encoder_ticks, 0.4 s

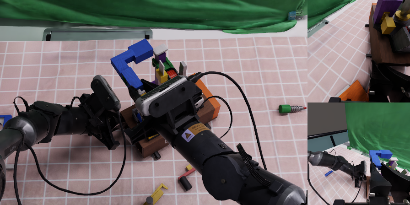R joints 47 90 -62 43 -14 -40, 357 48 274, 76 60 -25, 62 -78 -2, 20. L joints -12 114 -62 -80 31 113, 420 103 35, 39 -60 -70, -84 -54 0, 7. Camera -1 14 861, 49 1 -87, 3 -100 0
2579,3075,1347,2539,1888,1597,20,1916,3348,1342,1135,2401,3332,7

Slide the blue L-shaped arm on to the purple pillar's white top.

2574,3094,1375,2456,1856,1677,0,1916,3348,1342,1135,2401,3332,0
